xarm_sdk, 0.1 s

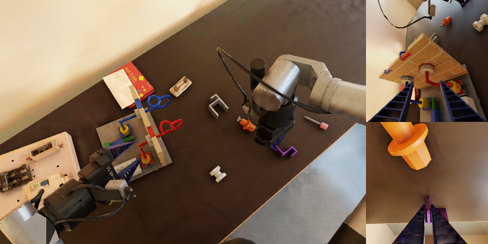R 284 -361 24, -27 -8 -96, 26 -96 1, 13. L 396 28 134, 37 -86 -35, -71 -2 -70, 50. Camera 191 -20 810, 32 -14 -94, -39 -92 0
right.set_servo_cartesian([283.9, -360.5, 23.6, 179.5, 16.2, 15.1])
right.set_gripper_position(105)
left.set_servo_cartesian([395.5, 28.0, 133.6, -116.3, -38.3, -140.0])
left.set_gripper_position(414)

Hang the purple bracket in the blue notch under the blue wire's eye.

right.set_servo_cartesian([283.5, -360.5, 23.5, 179.5, 16.1, 15.1])
right.set_gripper_position(0)
left.set_servo_cartesian([395.4, 28.0, 133.4, -116.3, -38.4, -140.0])
left.set_gripper_position(418)
